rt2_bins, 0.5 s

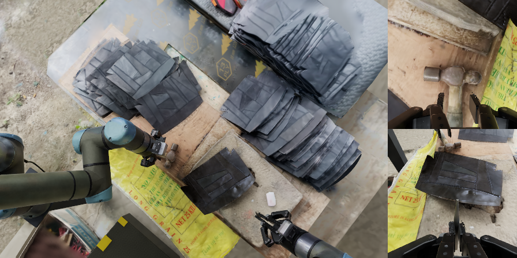R 407 -349 128, 1 62 -79, 99 -9 -5, 7. L 401 75 49, 6 -28 -96, -96 -28 3, 38. Camera 377 -98 1136, 16 10 -98, 55 -84 0

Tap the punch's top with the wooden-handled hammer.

0 128 128 128 128 128 128 255 125 122 145 145 72 103 144
